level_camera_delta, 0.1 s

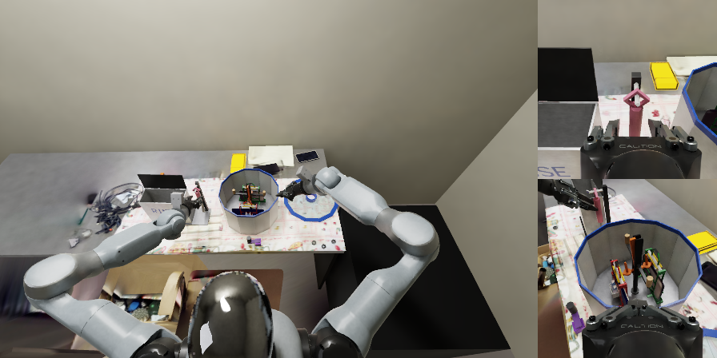R 23 927 666, -64 72 29, 41 -1 91, 0. L -363 970 694, 3 58 81, 100 0 -4, 44. Camera 1164, -1 77 64, 100 2 0

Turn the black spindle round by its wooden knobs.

R463516555497489491501 L494455463496500500501
